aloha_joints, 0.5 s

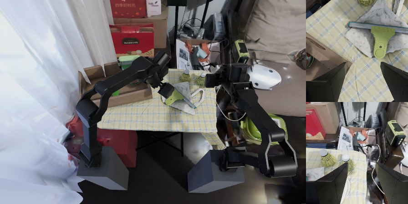R joints 6 70 46 -9 4 1, 376 -285 184, 84 1 -54, 3 -100 2, 44. L joints -42 109 95 -55 -1 -1, 335 18 135, 28 -23 -93, -64 -77 0, 54. Camera -185 20 887, 50 2 -87, 3 -100 -1
[-0.725, 1.905, 1.666, -0.967, -0.013, -0.025, 0.63, 0.097, 1.214, 0.801, -0.163, 0.069, 0.024, 0.51]

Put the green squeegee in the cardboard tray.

[-0.838, 2.241, 2.012, -1.102, 0.001, 0.010, 0.65, -0.016, 1.158, 0.877, -0.370, 0.004, -0.005, 0.51]
